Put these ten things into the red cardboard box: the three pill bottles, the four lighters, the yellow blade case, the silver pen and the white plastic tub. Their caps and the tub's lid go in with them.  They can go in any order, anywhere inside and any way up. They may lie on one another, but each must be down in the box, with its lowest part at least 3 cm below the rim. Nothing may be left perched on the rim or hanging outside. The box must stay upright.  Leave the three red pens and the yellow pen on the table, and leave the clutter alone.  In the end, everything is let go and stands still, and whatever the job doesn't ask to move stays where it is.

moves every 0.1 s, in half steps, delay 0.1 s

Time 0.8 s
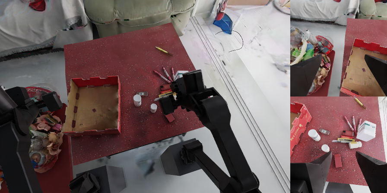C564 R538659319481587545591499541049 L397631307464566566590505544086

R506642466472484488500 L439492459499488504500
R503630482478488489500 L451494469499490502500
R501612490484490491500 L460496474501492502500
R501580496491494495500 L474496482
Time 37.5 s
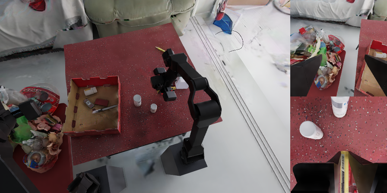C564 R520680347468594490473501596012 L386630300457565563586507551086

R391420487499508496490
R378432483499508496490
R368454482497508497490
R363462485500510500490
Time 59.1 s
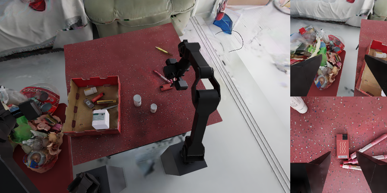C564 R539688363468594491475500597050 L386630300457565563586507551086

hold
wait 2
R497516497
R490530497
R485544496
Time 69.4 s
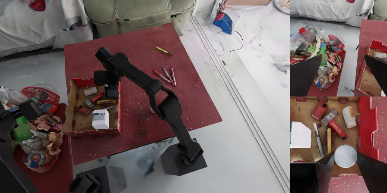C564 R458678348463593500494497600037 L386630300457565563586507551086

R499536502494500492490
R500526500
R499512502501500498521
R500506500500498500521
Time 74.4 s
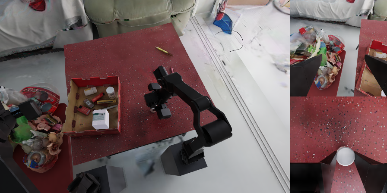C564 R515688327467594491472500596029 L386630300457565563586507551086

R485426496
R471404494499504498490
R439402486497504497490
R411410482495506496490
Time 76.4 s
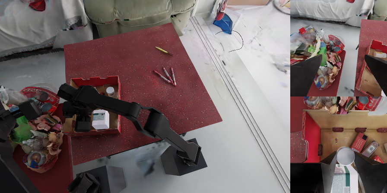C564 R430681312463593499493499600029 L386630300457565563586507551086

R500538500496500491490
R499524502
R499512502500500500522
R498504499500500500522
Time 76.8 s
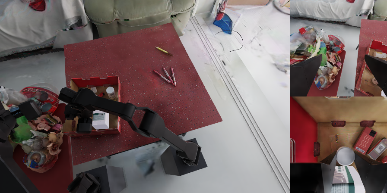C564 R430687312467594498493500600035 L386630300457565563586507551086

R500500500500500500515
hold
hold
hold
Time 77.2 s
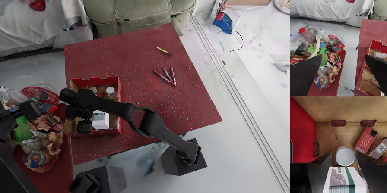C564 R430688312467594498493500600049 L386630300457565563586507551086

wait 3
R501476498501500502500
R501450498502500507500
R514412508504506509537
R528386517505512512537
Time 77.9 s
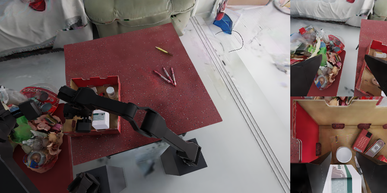C564 R431679312463593499494499600063 L386630300457565563586507551086

R563398535504522507523
R588418549501530502500
R609450561501536498500
R622468567501540496500
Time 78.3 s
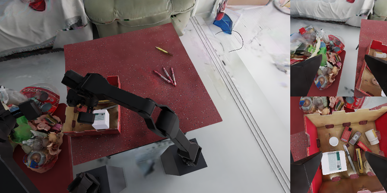C564 R450659322461592510517496599086 L386630300457565563586507551086

R627482571504542499500
R629488571508542502500
R622494567510538503500
R620500566510536501500
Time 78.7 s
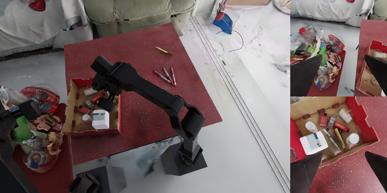C564 R475657336465590525543492590086 L386630300457565563586507551086

R600502556510528501500
R584502547509520498500
R559502532507512498500
R541502523505508497500
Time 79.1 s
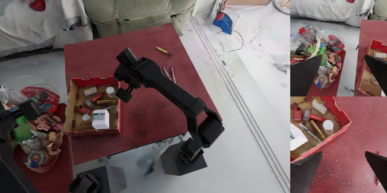C564 R490657345469589534554487583086 L386630300457565563586507551086

R520502510
R505500504
hold
hold
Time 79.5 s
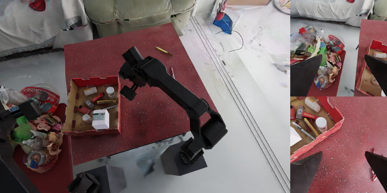C564 R492657346471589535556486582086 L386630300457565563586507551086

hold
hold
hold
hold
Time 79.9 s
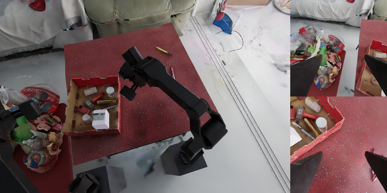C564 R492657346471589535556486582086 L386630300457565563586507551086

hold
hold
hold
hold
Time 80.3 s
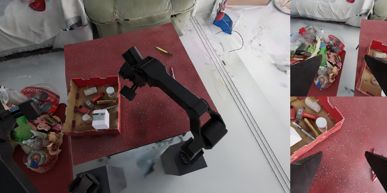C564 R492657346471589535556486582086 L386630300457565563586507551086

hold
hold
hold
hold
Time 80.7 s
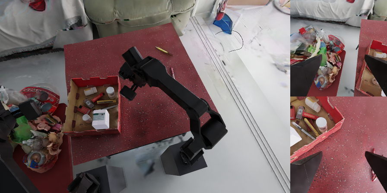C564 R492657346471589535556486582086 L386630300457565563586507551086

done
